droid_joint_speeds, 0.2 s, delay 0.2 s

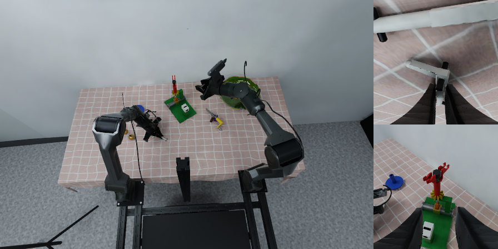R joints 15 80 -67 51 34 -62, 372 -87 304, 60 62 -50, 72 -69 0, 32. L joints -9 115 -57 -40 51 -38, 272 135 17, -21 -46 -86, 84 -54 8, 7. Camera -187 8 1011, 46 -2 -89, -8 -100 -2

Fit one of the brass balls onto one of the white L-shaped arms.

[0.00, 0.00, 0.00, 0.00, 0.00, 0.00, 0.68, 0.06, -0.20, -0.10, 0.17, 0.27, -0.20, 1.00]
